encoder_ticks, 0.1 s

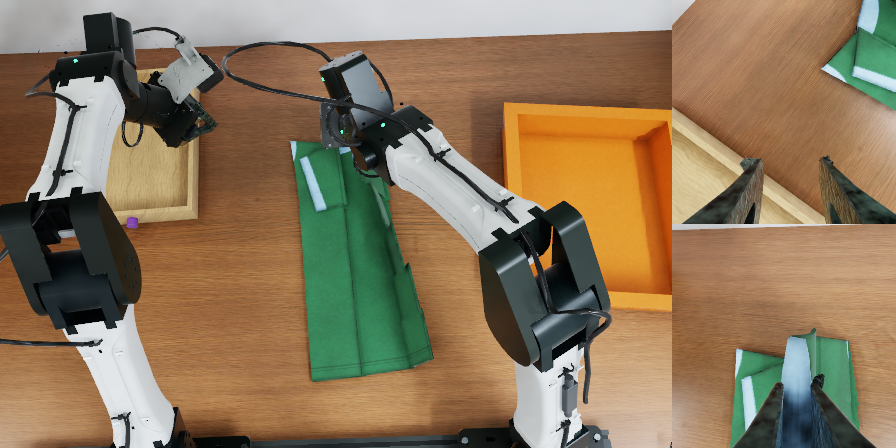R joints 29 118 92 -23 10 22, 495 -6 154, 65 16 -74, 10 -99 -12, 11. L joints 6 127 112 -56 30 53, 506 220 138, 31 -46 -83, -79 -62 5, 35. Camera 15 10 903, 37 1 -93, -3 -100 -2
2383,3396,3099,1790,2167,2299,11,2112,3497,3317,1407,2385,2648,35

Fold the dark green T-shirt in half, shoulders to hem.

2360,3399,2971,1929,2079,2364,0,2093,3518,3357,1371,2348,2745,33
